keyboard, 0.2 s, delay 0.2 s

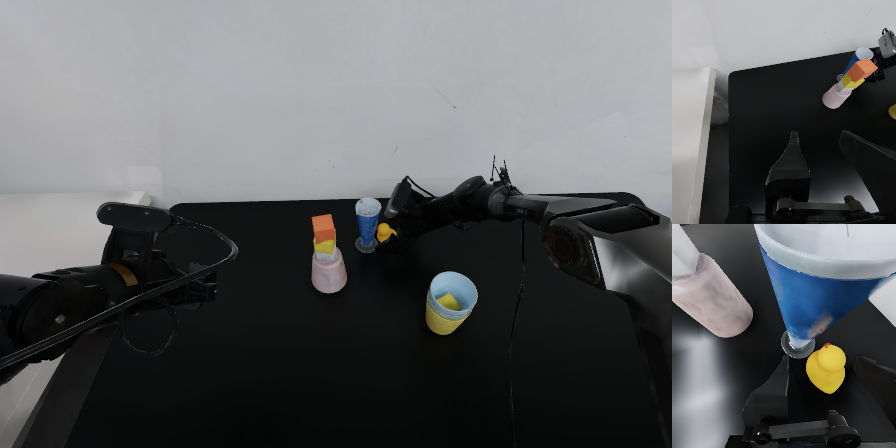R 93 606 495, -62 74 24, 37 1 93, 78. L -215 394 259, 13 76 64, 98 0 -20, 55. Camera 629, -3 75 66, 100 4 0

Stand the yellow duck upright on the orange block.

R> f1 x46 L> x1
